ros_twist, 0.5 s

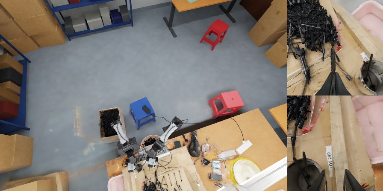R 254 -268 278, 72 -13 -68, -16 -99 2, 23. L 289 -110 307, 71 -47 -53, -52 -85 4, 2. Camera 236 -154 1726, -40 13 -90, 31 95 0

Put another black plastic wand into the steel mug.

right_twist: {linear: {x: -0.011, y: -0.119, z: -0.002}, angular: {x: 0.03, y: 0.27, z: 0.09}}
right_gripper: {position: 0.024}
left_twist: {linear: {x: -0.004, y: -0.124, z: 0.005}, angular: {x: -0.01, y: -0.09, z: -0.08}}
left_gripper: {position: 0.000}
